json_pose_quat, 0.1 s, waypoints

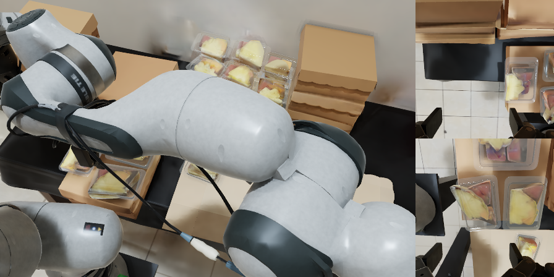R 237 334 259, -5 -20 -98, 100 0 -6, 89. L 290 588 302, -4 1 -100, 2 -100 -1, 89. Camera -98 -5 954, 53 16 -83, 29 -96 0
{"right": {"position": [0.237, 0.334, 0.259], "rotation": [0.051, 0.700, 0.706, -0.090], "gripper": 0.089}, "left": {"position": [0.290, 0.588, 0.302], "rotation": [0.003, -1.000, -0.010, 0.021], "gripper": 0.089}}

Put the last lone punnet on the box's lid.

{"right": {"position": [0.233, 0.318, 0.257], "rotation": [0.049, 0.694, 0.712, -0.092]}, "left": {"rotation": [0.002, -1.000, -0.007, 0.021]}}
